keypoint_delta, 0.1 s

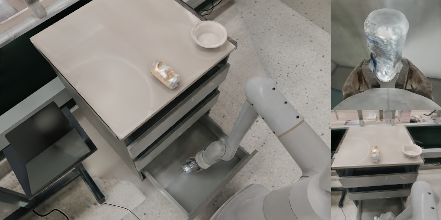R 145 1444 373, -49 87 -5, 53 25 -81, 47. Camera 1598, 0 89 45, 100 0 0

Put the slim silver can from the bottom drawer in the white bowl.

R512442502521510466475488537
